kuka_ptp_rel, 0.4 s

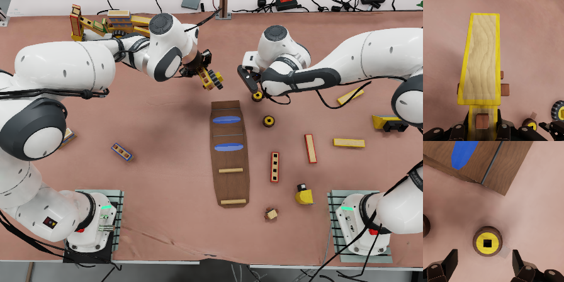R joints 14 33 24 -108 -20 137 -71, 511 -155 68, 0 0 -100, 87 49 0, 74. L joints -30 20 -8 -114 -4 152 -64, 534 89 184, 21 -26 -94, 46 -82 33, 32. Camera -49 27 1057, 31 3 -95, 0 -100 -3

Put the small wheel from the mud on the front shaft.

R: PTP_REL {A1 0.79, A2 2.97, A3 -1.12, A4 0.53, A5 -1.56, A6 2.34, A7 0.96}
R: GRIP(73.2)
L: GRIP(0.0)
